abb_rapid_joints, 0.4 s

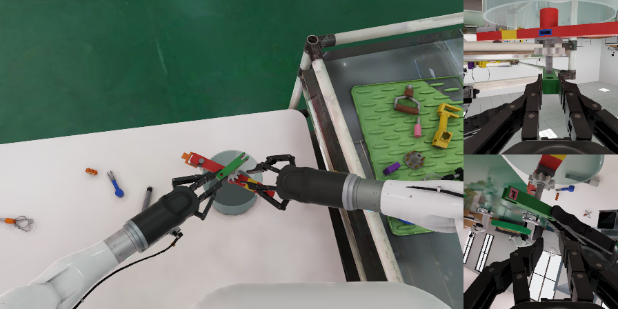R joints 79 -55 -63 40 -48 -62 156, 522 -37 247, 31 80 -51, -95 19 -26, 20. L joints -63 56 95 -47 142 -43 68, 542 27 195, 65 -71 -26, 74 67 1, 18. Camera 235 -3 1037, 40 1 -92, 2 -100 0
T_ROB_R: MoveAbsJ [79.5,-55.2,-62.7,39.7,-48.3,-61.5,156.4], vmax, fine, tool0;
T_ROB_R: g_MoveTo 19.9;
T_ROB_L: MoveAbsJ [-62.7,56.4,95.0,-46.8,141.6,-43.4,68.1], vmax, fine, tool0;
T_ROB_L: g_MoveTo 17.9;

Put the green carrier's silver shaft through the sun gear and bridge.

T_ROB_R: g_MoveTo 20.7;
T_ROB_L: MoveAbsJ [-61.9,58.8,95.7,-41.5,142.2,-46.2,66.7], vmax, fine, tool0;
T_ROB_L: g_MoveTo 0.0;
